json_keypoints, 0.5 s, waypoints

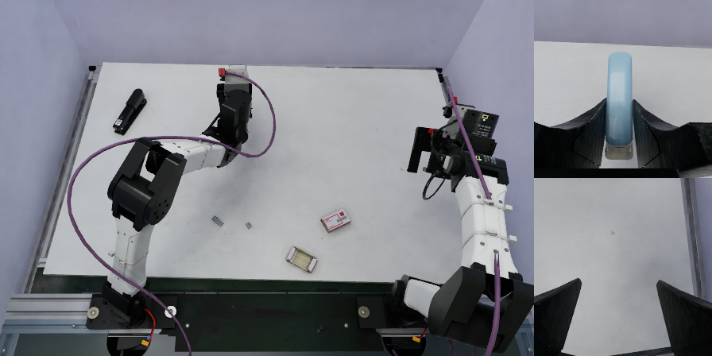R 301 -386 178, 67 -13 -73, -19 -98 0, 94. L 545 89 135, 98 7 -16, 7 -100 -2, 28. Camera -175 12 948, 49 -1 -87, 0 -100 1
{"right": {"points": [219.9, -370.6, 265.1, 311.5, -329.7, 177.9, 290.1, -442.0, 177.7]}, "left": {"points": [426.3, 80.2, 154.0, 546.2, 64.6, 134.5, 542.9, 112.8, 135.7]}}

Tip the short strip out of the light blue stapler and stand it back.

{"right": {"points": [219.8, -370.6, 265.0, 311.5, -329.6, 177.8, 290.0, -442.0, 177.6]}, "left": {"points": [433.9, 87.2, 146.6, 553.5, 80.2, 135.0, 553.1, 100.2, 135.2]}}
